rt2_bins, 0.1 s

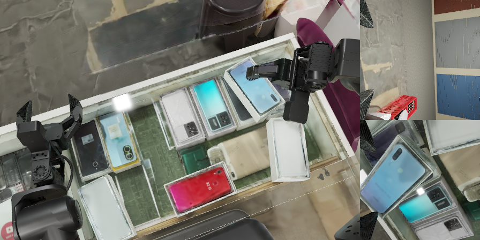R 452 -332 84, 29 18 -94, 43 85 30, 95. L 592 225 158, 94 -15 -29, -15 -99 0, 95. Camera 164 21 1052, 26 -9 -96, -34 -94 0

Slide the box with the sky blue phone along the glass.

0 128 128 127 122 128 141 0 128 128 128 128 128 128 0
